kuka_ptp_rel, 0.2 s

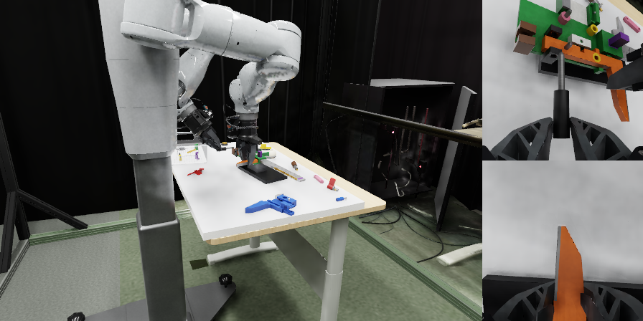R joints -13 -88 -20 -84 -18 -19 66, 321 102 64, 1 1 -100, -26 96 1, 23. L joints -14 -75 107 -138 156 -59 -61, 237 198 93, 58 -32 -75, 16 -85 49, 12. Camera -75 -883 422, 33 89 -32, 94 -35 0

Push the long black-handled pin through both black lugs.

R: GRIP(0.0)
L: PTP_REL {A1 3.13, A2 -2.52, A3 -0.43, A4 2.23, A5 -5.96, A6 1.30, A7 -4.65}
L: GRIP(0.0)
